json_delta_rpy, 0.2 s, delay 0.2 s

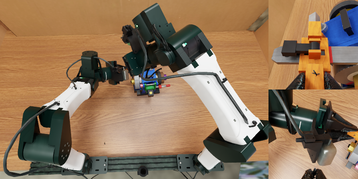R 328 48 337, 27 51 -82, 58 -76 -29, 0. L 404 58 164, 37 -85 -37, -81 -10 -58, 16. Camera 62 39 785, 37 -2 -93, -3 -100 1

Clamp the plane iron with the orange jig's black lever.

{"left": {"position": {"x": -0.9, "y": 0.8, "z": 0.5}, "rotation": {"roll": -0.2, "pitch": 0.1, "yaw": -0.2}, "grip": 0.32}}
